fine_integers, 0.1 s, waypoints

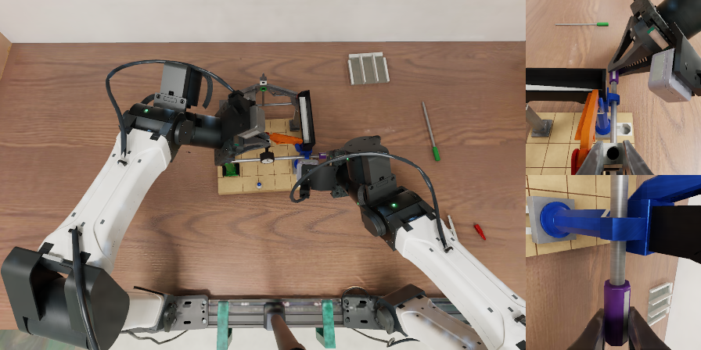R 330 -124 142, 70 19 -69, 69 5 72, 13. L 326 28 231, 7 -87 -50, -100 -8 0, 12. Camera 62 32 784, 33 -1 -94, 0 -100 0
32952,-12448,14166,16805,19098,9117,1323,32617,2816,23090,16580,-15247,9642,1210

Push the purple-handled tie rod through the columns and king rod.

32879,-11466,14252,16812,19306,9484,0,32449,2838,22960,16534,-15269,9695,0
